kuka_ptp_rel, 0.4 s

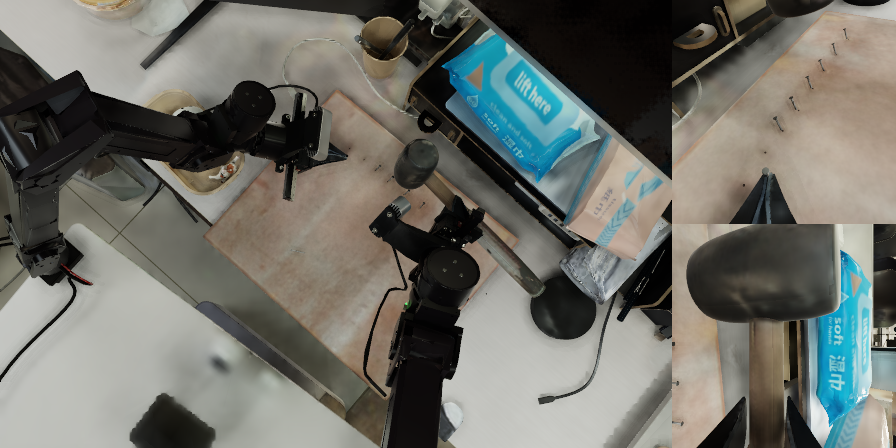R joints 22 88 51 9 2 -75, 428 -135 143, 80 31 -51, 56 -7 83, 20. L joints -20 114 47 38 31 20, 408 56 41, 50 -75 -43, -84 -54 -4, 1. Camera 180 -122 1022, 14 11 -98, 64 -77 0

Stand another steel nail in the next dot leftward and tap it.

R: GRIP(0.0)
L: PTP_REL {A1 -0.98, A2 1.98, A3 -0.51, A4 4.34, A5 -2.02, A6 -4.43}
L: GRIP(0.0)
